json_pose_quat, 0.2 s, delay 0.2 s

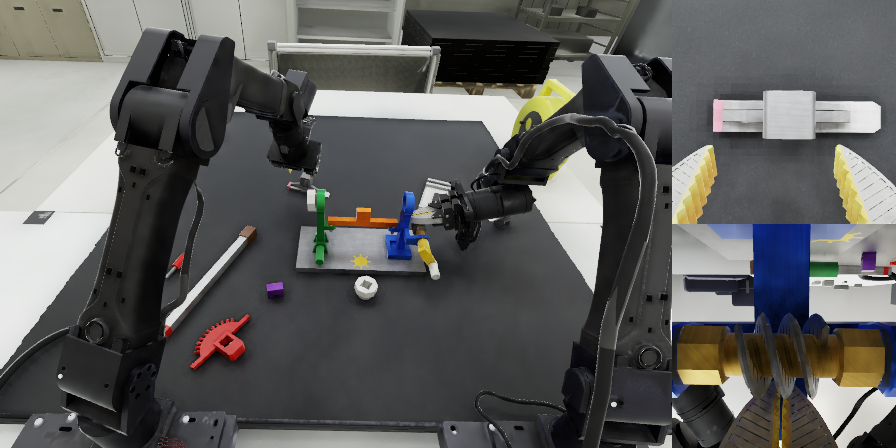R 364 -118 97, -1 96 -28, -100 -1 -1, 0. L 542 118 75, 48 -7 -87, -25 -97 -5, 50. Camera -155 38 522, 76 -1 -65, 2 -100 4
{"right": {"position": [0.364, -0.118, 0.097], "rotation": [0.423, -0.570, 0.563, 0.424], "gripper": 0.000}, "left": {"position": [0.542, 0.118, 0.075], "rotation": [0.005, 0.959, -0.128, 0.253], "gripper": 0.050}}

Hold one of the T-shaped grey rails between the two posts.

{"right": {"position": [0.364, -0.119, 0.097], "rotation": [0.423, -0.569, 0.563, 0.424]}, "left": {"position": [0.546, 0.111, 0.079], "rotation": [-0.004, 0.955, -0.135, 0.265]}}
